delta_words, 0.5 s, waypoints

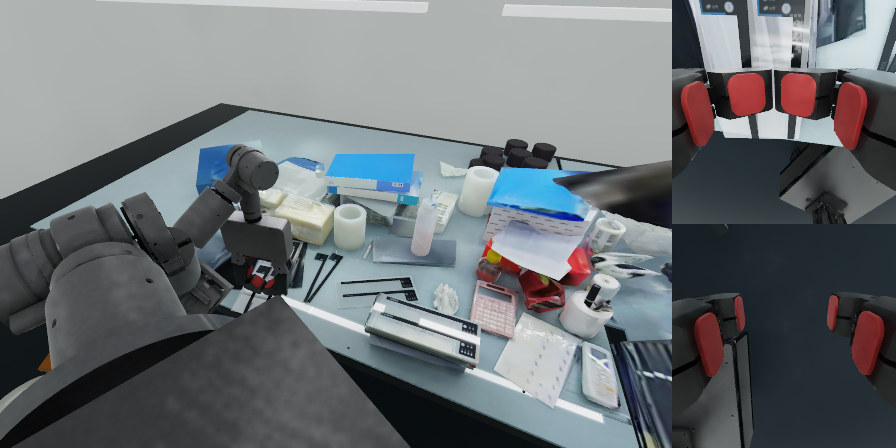R 486 895 -198, 13 99 11, 64 0 -77, 106. L -204 760 631, 0 100 1, 95 0 -31, 0. Base. Head 50 39. Camera 768, 0 61 79, 100 0 0

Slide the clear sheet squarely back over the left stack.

R right 0 tipaway 0 L right 2 away 7 tipaway 0 B500500500 E500500
